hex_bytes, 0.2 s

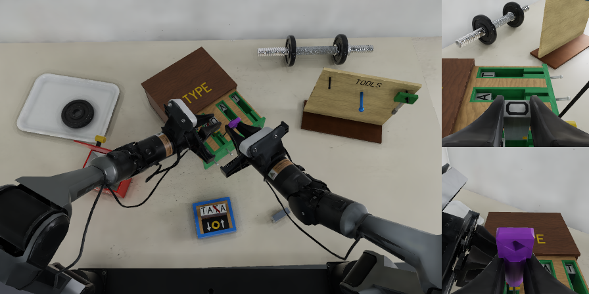R 31 630 305, -60 24 77, 79 0 61, 16. L -17 701 355, 73 37 57, 62 1 -79, 22. Camera 865, 0 92 38, 100 -1 0

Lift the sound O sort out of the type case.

7FF814800800800800FFF7FB7FC7FC800800800E3B
